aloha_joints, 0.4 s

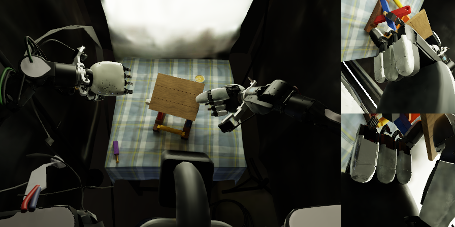R joints -13 -48 46 -13 -35 57, 387 -59 166, 39 92 9, -48 12 87, 14, tips 45 92 66, 45 52 70, 24 75 6, 38 73 -9, 50 73 -26. L joints -2 -29 55 127 -57 -19, 390 221 180, -11 -2 -99, 23 -97 0, 47, tips 36 -109 74, 38 -36 77, 23 -73 11, 38 -73 -4, 48 -73 -18. Camera -12 25 755, 50 1 -86, 3 -100 1
[-0.035, -0.510, 0.967, 2.213, -1.001, -0.337, 0.50, 0.036, -0.109, 0.074, 0.038, -0.036, 0.077, 0.023, -0.073, 0.011, 0.038, -0.073, -0.004, 0.048, -0.073, -0.018, -0.230, -0.838, 0.809, -0.220, -0.605, 0.989, 0.15, 0.045, 0.092, 0.066, 0.045, 0.052, 0.070, 0.024, 0.075, 0.006, 0.038, 0.073, -0.009, 0.050, 0.073, -0.026]

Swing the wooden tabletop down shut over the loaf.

[-0.035, -0.510, 0.967, 2.213, -1.001, -0.337, 0.57, 0.037, -0.108, 0.074, 0.038, -0.036, 0.077, 0.023, -0.073, 0.011, 0.038, -0.073, -0.004, 0.048, -0.073, -0.018, -0.232, -0.947, 1.023, 0.184, -0.738, 0.729, 0.13, 0.045, 0.092, 0.065, 0.045, 0.052, 0.070, 0.024, 0.075, 0.006, 0.038, 0.073, -0.009, 0.050, 0.073, -0.026]
